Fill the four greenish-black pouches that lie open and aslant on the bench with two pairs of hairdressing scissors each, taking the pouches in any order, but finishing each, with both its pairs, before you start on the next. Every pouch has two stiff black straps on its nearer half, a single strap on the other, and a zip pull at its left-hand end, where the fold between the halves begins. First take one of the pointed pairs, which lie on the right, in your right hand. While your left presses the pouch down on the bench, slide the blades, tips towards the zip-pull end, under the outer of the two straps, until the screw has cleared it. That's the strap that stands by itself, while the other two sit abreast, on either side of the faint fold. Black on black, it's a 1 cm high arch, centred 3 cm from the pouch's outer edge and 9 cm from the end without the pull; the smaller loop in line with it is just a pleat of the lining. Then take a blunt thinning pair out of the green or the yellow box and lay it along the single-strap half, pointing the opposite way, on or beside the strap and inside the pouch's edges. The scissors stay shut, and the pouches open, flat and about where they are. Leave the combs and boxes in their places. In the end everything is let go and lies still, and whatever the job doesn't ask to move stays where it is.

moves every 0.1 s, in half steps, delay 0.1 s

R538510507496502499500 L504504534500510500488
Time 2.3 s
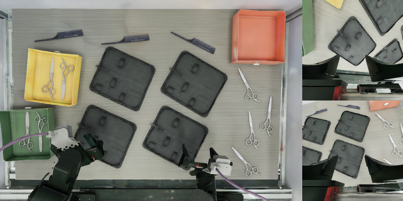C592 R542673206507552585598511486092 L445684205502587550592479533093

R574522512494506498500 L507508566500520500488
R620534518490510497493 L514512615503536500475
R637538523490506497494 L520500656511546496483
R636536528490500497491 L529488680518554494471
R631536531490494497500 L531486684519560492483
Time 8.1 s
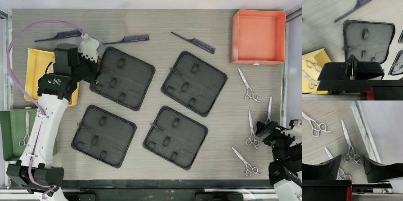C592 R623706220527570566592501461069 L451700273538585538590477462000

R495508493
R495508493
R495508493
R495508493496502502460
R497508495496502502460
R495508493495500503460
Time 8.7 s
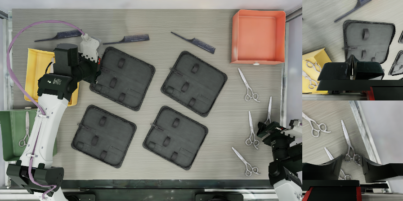C592 R624705220528570566592501460055 L451700273538585538590477462000

R495508493495500503460
R495508493495500503460
R495508493495500503460
R495508493
R495508493
R495508493
R497506495
R498506493
R497506495
R497506495
R497506495
R498476496 L505518497
R500446497 L512534494
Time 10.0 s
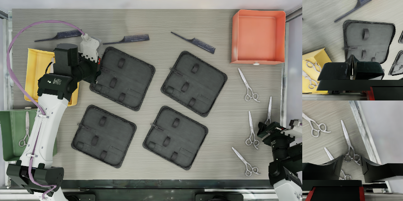C592 R624706220528570565592501460055 L451700273538585538590477462000

R460422502496490502490 L513540493
R423400508498478499490 L509544492
R382404524505462494490 L509534495
R357416540510452490490 L510526497
R346438542511448489490 L511526496
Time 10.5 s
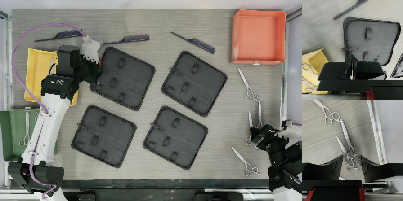C592 R606698217515578560596502474055 L451704273537585538590478463000

R341458531509450489490 L509526495
R342464526510452490490 L509528492
R344460533513454490490 L509530492
R345454539517454491490 L509536489
R343454542518456494490 L509538492
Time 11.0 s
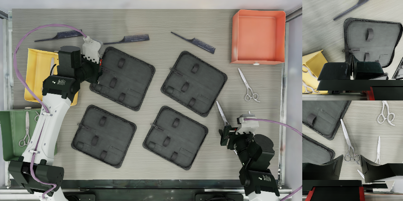C592 R572699217494583556599500511055 L451706273537584539590478462000

R340450545519456495490 L509532492
R337448555520458498490 L509526492
R334444563521458499490 L509524492
R322446562522454502490 L507524491
R313446554521452506490 L509524492
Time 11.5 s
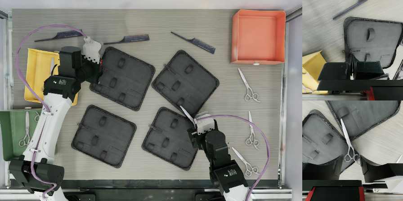C592 R547700218486585550593493537056 L451707274537584539590478462000

R291446553520444513490 L508524486
R279444558521442519490 L509524482493502499500
R288444563521446522490 L507524478490504500500
R331450571522460524490 L507524475489504501500
R368458572520472523490 L507526475489504501500
